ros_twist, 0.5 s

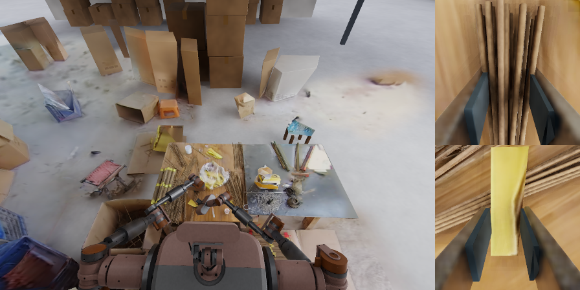R 501 134 48, 28 51 -81, 87 -49 0, 23. L 635 161 23, 21 -1 -98, -7 -100 -1, 27. Camera -126 -33 1351, 69 3 -73, 3 -100 -1

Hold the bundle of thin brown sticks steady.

right_twist: {linear: {x: 0.001, y: 0.002, z: -0.012}, angular: {x: 0.00, y: 0.00, z: 0.00}}
right_gripper: {position: 0.039}
left_twist: {linear: {x: 0.000, y: 0.000, z: 0.000}, angular: {x: 0.00, y: 0.00, z: 0.00}}
left_gripper: {position: 0.023}
